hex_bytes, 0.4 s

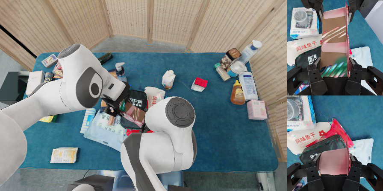R 5 648 134, -22 97 13, -52 0 -85, 52. L -90 636 192, 35 91 -21, -51 0 -86, 52. Camera 840, -1 93 36, 100 1 0

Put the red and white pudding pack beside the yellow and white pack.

80A7FE7FF800800800DA9800805805800800800DAA
